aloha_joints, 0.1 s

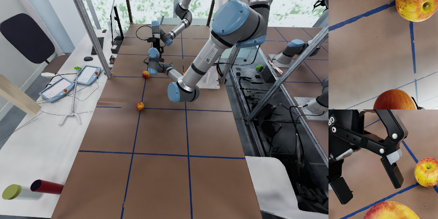R joints 44 -60 85 -35 136 19, 482 -116 163, -7 61 -79, 89 -32 -33, 78. L joints -37 -137 -72 -156 -126 -160, 478 -64 187, -2 -73 -68, 92 -27 27, 87. Camera 370 1104 1006, 2 -57 -82, -100 -3 0
[-0.643, -2.384, -1.251, -2.720, -2.204, -2.790, 1.00, 0.763, -1.052, 1.476, -0.612, 2.375, 0.334, 0.89]

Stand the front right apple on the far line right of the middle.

[-0.719, -2.276, -1.437, -2.645, -2.280, -2.797, 1.00, 0.849, -1.156, 1.442, -0.485, 2.375, 0.425, 0.42]
